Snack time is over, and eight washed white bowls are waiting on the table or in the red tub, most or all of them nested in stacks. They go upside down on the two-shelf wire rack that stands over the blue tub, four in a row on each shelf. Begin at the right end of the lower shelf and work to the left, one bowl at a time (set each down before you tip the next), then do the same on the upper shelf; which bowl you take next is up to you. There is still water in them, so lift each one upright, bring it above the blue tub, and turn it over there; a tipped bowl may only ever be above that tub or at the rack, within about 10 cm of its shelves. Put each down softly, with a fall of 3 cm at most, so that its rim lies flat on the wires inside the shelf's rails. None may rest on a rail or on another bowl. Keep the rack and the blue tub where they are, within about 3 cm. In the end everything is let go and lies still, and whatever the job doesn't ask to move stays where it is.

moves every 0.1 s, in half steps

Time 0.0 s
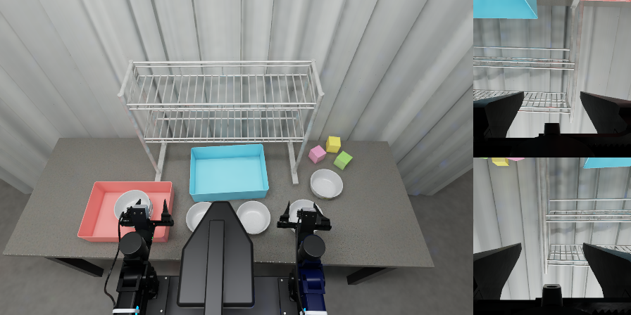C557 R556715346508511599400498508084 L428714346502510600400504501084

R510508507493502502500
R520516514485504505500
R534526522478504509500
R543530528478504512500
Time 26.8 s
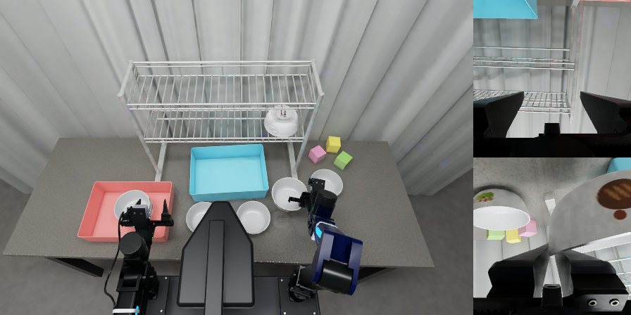C557 R569744369501562578402483514007 L428714346502510600400504501084

R500496503
hold
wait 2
R479482513501498501495 L487508510493498499500
R461464526 L478516520484496499500
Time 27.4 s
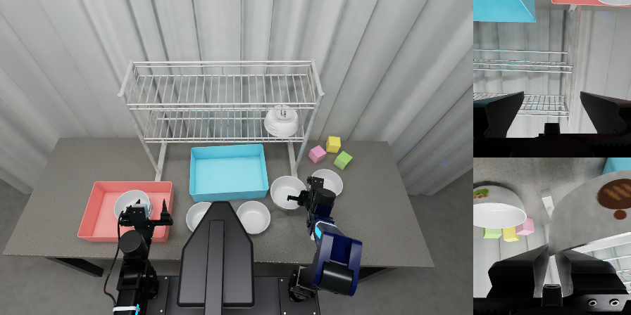C557 R566741371499561579402483512007 L426716347500514599400504499084

R471470522 L485508516489498497500
R473476516497502500495 L482506519491498497500
R465472519494500500495 L469516526486498497500
R452458529 L462522530483496497500
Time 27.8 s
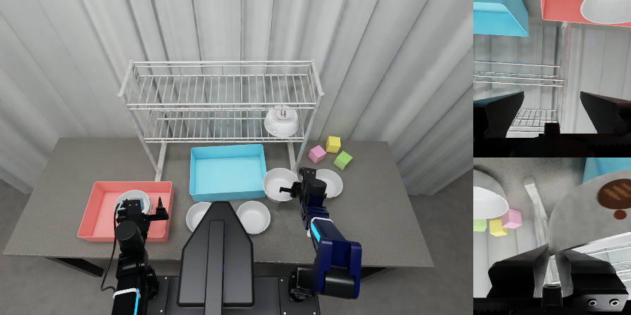C557 R559734376497561579402482510007 L421720351497526596400507495084

R471472519 L476508522490500499500
R471478513496502499495 L478506517492500500500
R464470518 L472514517490500499500
R451458528499500499495 L465522519487500499500
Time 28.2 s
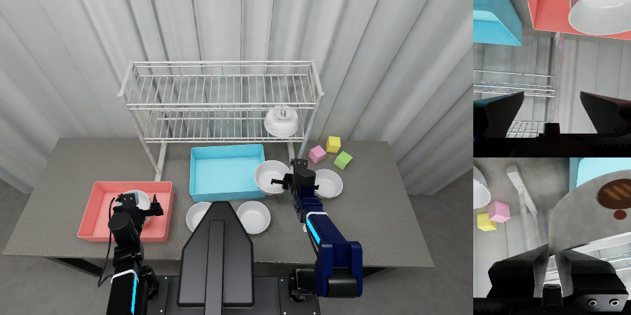C557 R550727381496561579402482508007 L415724354495535594401509492084

R471474519 L478512515494502500500
R472478515 L478508512496502501500
R464472518499502496495 L472514512494502500500
R451460525 L468520513492500500500
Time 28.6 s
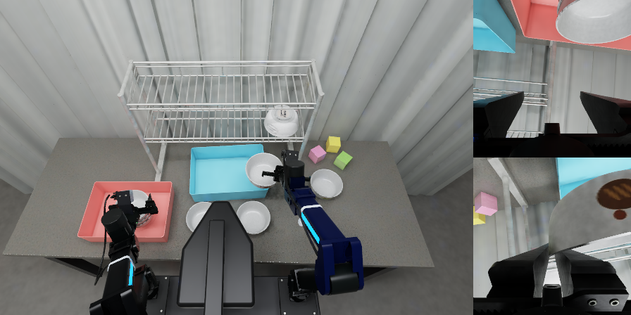C557 R541720385495560580402483507007 L409728356495541591401509490084

R471474519 L480510509
R471476516 L480508509497502500500
R464470518499504496495 L475512509496502499500
R449458523 L472518509493502499500
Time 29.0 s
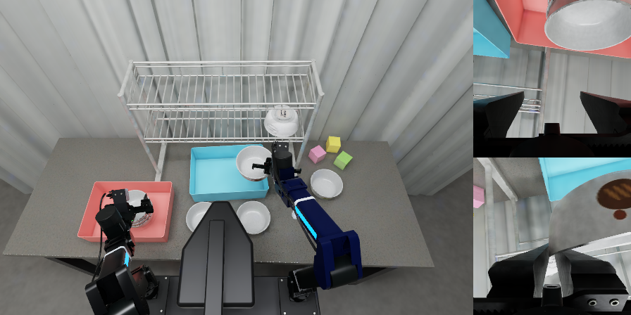C557 R532713389494560580402483506007 L404731357495545589401511489084

R471472516500502497495 L483510506
R472476515500502494495 L485508505497504500500
R464472518498504493495 L480512506497502500500
R449460523503502494495 L476516507496502499500
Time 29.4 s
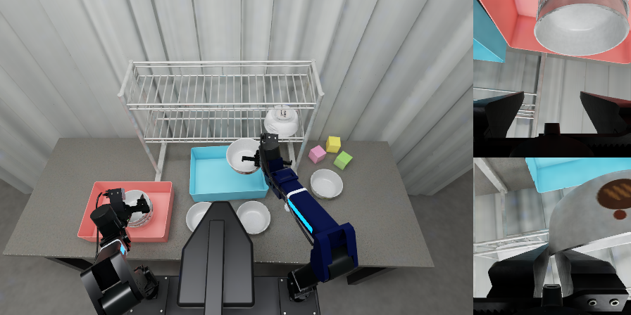C557 R524706393494559581401485504007 L400734358495548588401511488084

R469474515 L485510505
R473476513501504496495 L485508505497504500500
R464470518501504493495 L483510506
R449458521504502493495 L480514503496502499500
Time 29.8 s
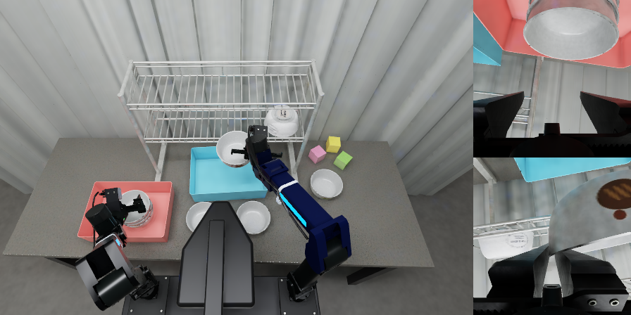C557 R514699397494557582401486503007 L397736358496550586401512488084

R468474513503502494495 L489510503
R473478513503504494495 L489508503
R465470516504506493495 L487512502499502499500
R449460518506504494495 L483512503497502500500
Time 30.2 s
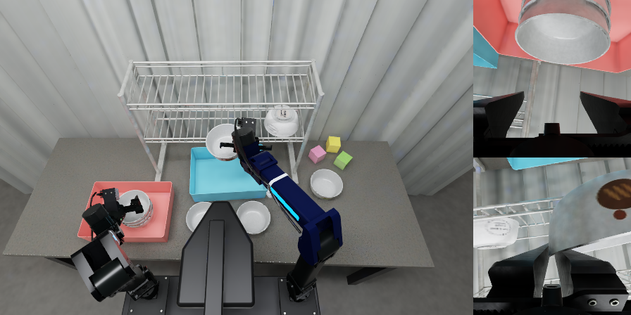C557 R505692400495554584401488502007 L394738359496552585402513487084

R468474513504502496495 L489508503
R472478512504504496495 L487510502499502499500
R463470515504504493495 L482516502497502497500
R469476509506504494495 L486510503
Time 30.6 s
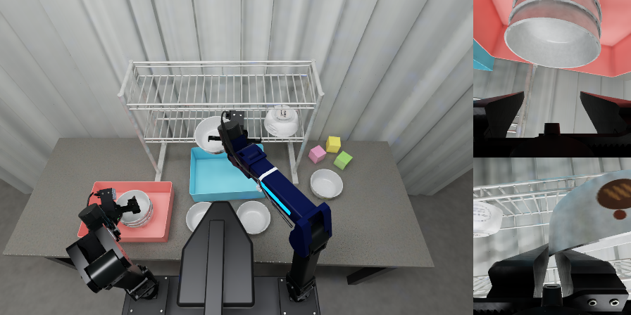C557 R497686402494551586401488500007 L390741359496554584402514486084

R494494503504484462495 L489510503499504499500
R513506504504466426495 L486514503499504499500
R511506505507450398495 L483516500496502499500
R510504504507442387495 L483514500
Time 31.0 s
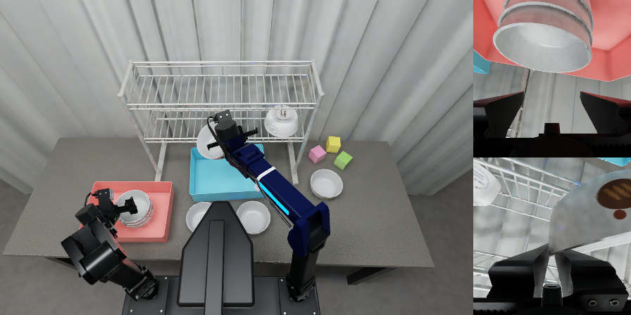C557 R496685402494551586408531476007 L387743359496556583402514486084

R509504503508440382495 L484514502499502499500
R507504504508438380495 L486516500497504497500
R506504503508438380495 L487514502
R506504503506438381495 L489512500
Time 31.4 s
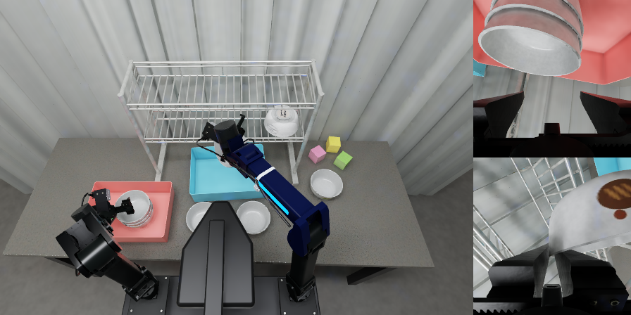C557 R495685402495551586466580451007 L383746359497557582402515486084

R506504503508438382495 L489514500497502497500
R506506503506436381495 L487512502
R506506503507440387495 L489514500
R506506503505444394495 L490516499497504497500
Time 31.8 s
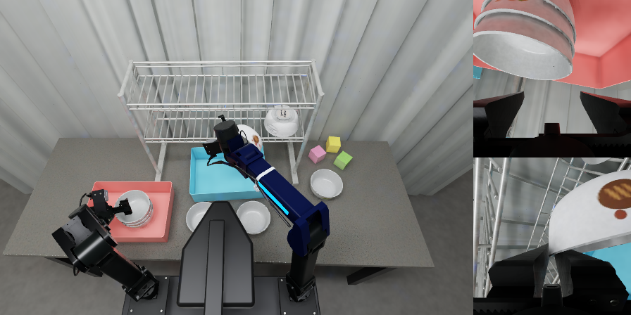C557 R495685402495550586544579457007 L381748359497559581402515485084

R504506499516464432495 L489514500
R504506493525480466495 L489514500499502496500
R501502490535486487495 L490516499
R501492490542486491495 L490514499497502497500
